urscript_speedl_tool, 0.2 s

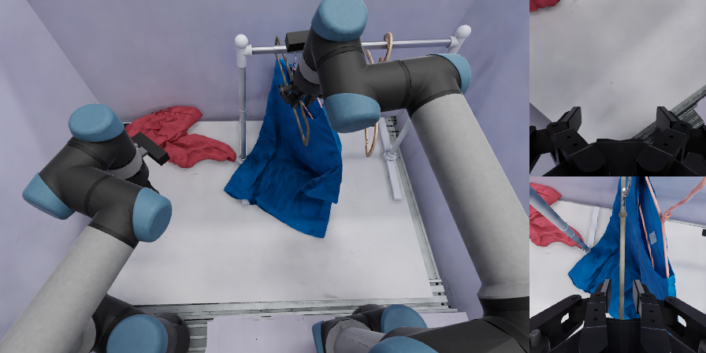R 95 539 496, -7 95 31, 98 0 21, 26. L -290 687 305, -1 100 -4, 78 -2 -63, 85. Camera 976, 1 88 47, 100 -1 0

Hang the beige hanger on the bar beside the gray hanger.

speedl(in_tool([-0.001, 0.000, -0.001, 0.00, 0.00, 0.00]), a=5) # right
rq_move(177) # right
speedl(in_tool([0.000, 0.000, 0.000, 0.00, 0.00, 0.00]), a=5) # left
rq_move(0) # left
